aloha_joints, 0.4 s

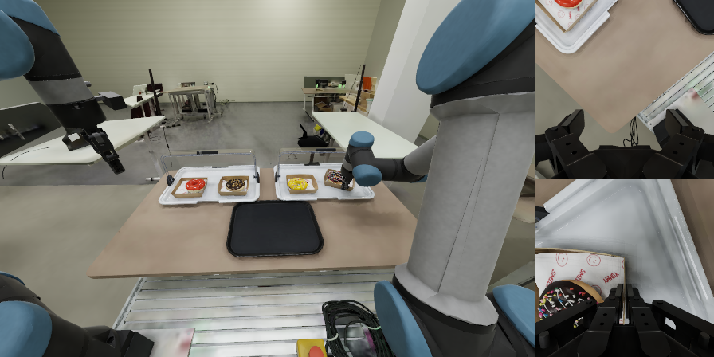R joints -189 -65 121 -162 -95 105, 577 -378 33, 27 -13 -95, -87 40 -30, 4. L joints -205 -117 115 -90 -90 17, 333 397 324, 2 -1 -100, -67 -74 -1, 85. Camera -58 5 551, 81 -2 -59, -3 -100 -1
[-3.574, -2.039, 2.014, -1.568, -1.570, 0.304, 1.00, -3.296, -1.132, 2.109, -2.836, -1.654, 1.837, 0.05]

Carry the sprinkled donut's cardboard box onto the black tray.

[-3.574, -2.039, 2.014, -1.568, -1.570, 0.304, 1.00, -3.295, -1.146, 2.106, -2.815, -1.655, 1.838, 0.04]
